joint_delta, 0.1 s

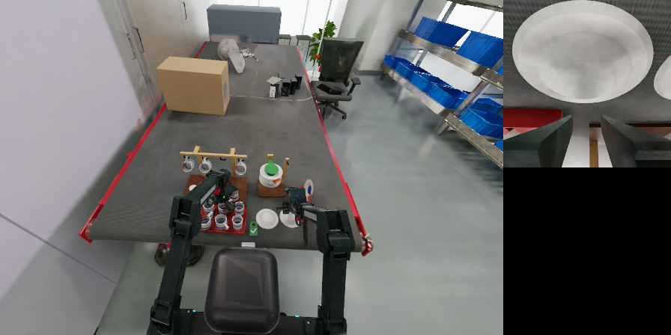R joints 6 125 76 -3 1 2, 517 -190 33, 58 6 -81, -10 100 0, 30. L joints -14 141 118 -62 0 30, 480 157 47, 5 -5 -100, 66 75 -1, 68. Camera -72 11 930, 69 1 -72, 6 -100 3

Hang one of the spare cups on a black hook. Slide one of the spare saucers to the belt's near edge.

R499520486532500500499 L500498495507499500472
